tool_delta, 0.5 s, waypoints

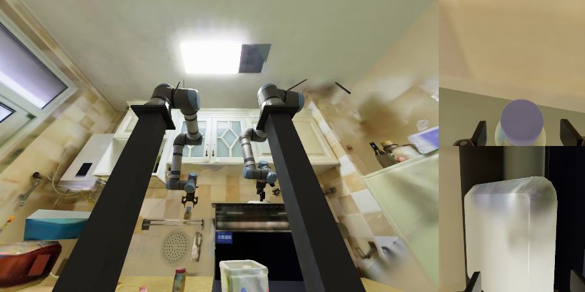R 334 -219 1113, 0 65 76, 0 76 -65, 87. L -277 -169 1265, -15 71 69, 98 0 21, 75. Camera 305, 0 -55 83, 100 0 0

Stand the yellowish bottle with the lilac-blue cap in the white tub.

R500500500500500500501 L499499516500500500451
